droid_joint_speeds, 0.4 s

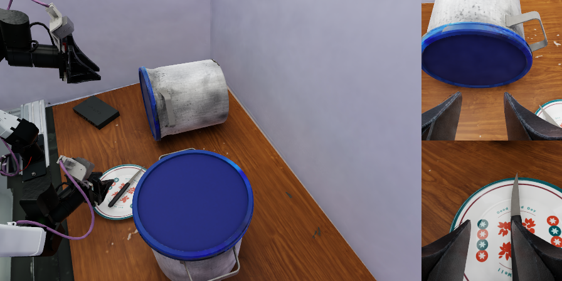R joints 68 94 25 59 28 12, 224 37 95, 77 62 -16, 61 -79 -12, 40. L joints -27 53 64 -30 -22 -5, 295 232 316, 95 -5 -30, -6 -100 -2, 39. Camera 319 -508 786, 26 60 -75, 92 -40 0

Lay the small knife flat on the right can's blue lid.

[0.01, 0.05, 0.01, 0.02, 0.01, 0.00, 0.54, 0.00, 0.00, 0.00, 0.00, 0.00, 0.00, 0.53]
